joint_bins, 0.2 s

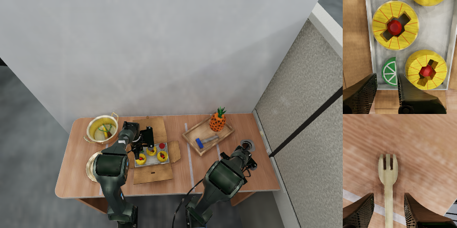R joints -46 96 -45 -2 44 17, 184 -337 23, 1 -1 -100, -87 -50 -1, 35. L joints -7 102 -59 0 49 77, 315 119 45, 4 -1 -100, -99 -12 -4, 26. Camera -122 -37 1001, 56 -2 -83, -3 -100 0

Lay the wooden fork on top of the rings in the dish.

128 129 129 128 125 128 92 128 126 126 128 132 128 66
